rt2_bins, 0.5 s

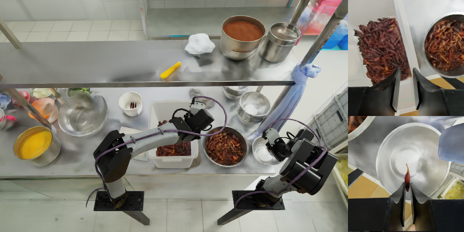R 222 -426 121, 50 19 -84, 62 -76 19, 9. L 277 -25 259, 66 -18 -73, -26 -97 0, 23. Camera -171 48 1087, 54 1 -84, 0 -100 -2

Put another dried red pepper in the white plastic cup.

0 128 128 128 128 128 128 237 119 74 113 130 138 120 186
